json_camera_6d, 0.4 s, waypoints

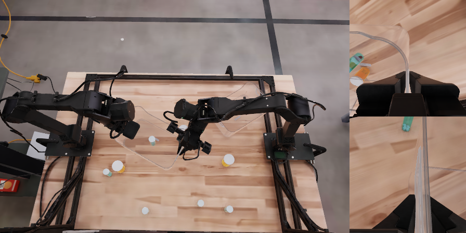R 20 134 862, -46 78 43, -86 -51 2, 5. L -207 44 901, 18 31 93, -88 -38 29, 4. Camera 1034, 0 -40 -92
{"right": {"position": [0.020, 0.134, 0.862], "rotation": [-0.229, 0.359, -0.905, -0.860, -0.510, 0.016], "gripper": 0.005}, "left": {"position": [-0.207, 0.044, 0.901], "rotation": [-0.446, 0.872, -0.201, -0.877, -0.381, 0.292], "gripper": 0.004}}

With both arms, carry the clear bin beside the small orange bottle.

{"right": {"position": [0.080, 0.188, 0.848], "rotation": [0.092, 0.380, -0.920, -0.983, -0.114, -0.145], "gripper": 0.000}, "left": {"position": [-0.170, 0.198, 0.842], "rotation": [-0.008, 0.970, -0.241, -0.993, 0.020, 0.114], "gripper": 0.000}}
